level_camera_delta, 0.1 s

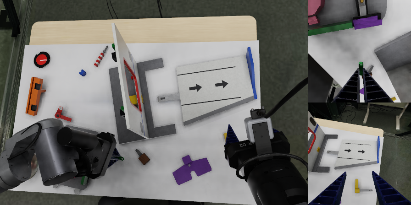R 120 655 84, -17 67 73, 97 0 23, 57. L -216 802 15, 16 99 -1, 35 -4 94, 9. Camera 856, -13 97 21, 99 13 0

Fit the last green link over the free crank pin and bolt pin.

R500500500500500500501 L493496497506527501491
